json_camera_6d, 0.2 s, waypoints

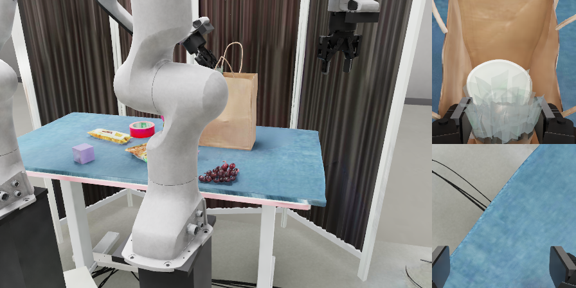R 346 -214 1004, -1 93 38, -91 15 -39, 70. L 3 -257 1267, 60 79 13, -28 36 -89, 42. Camera 504, 0 -93 -37
{"right": {"position": [0.346, -0.214, 1.004], "rotation": [0.423, 0.344, -0.838, -0.906, 0.151, -0.395], "gripper": 0.070}, "left": {"position": [0.003, -0.257, 1.267], "rotation": [0.748, -0.500, -0.437, -0.281, 0.358, -0.891], "gripper": 0.042}}

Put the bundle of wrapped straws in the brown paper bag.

{"right": {"position": [0.347, -0.214, 1.006], "rotation": [0.417, 0.342, -0.842, -0.909, 0.146, -0.391], "gripper": 0.070}, "left": {"position": [0.002, -0.258, 1.263], "rotation": [0.743, -0.511, -0.432, -0.273, 0.359, -0.893], "gripper": 0.047}}
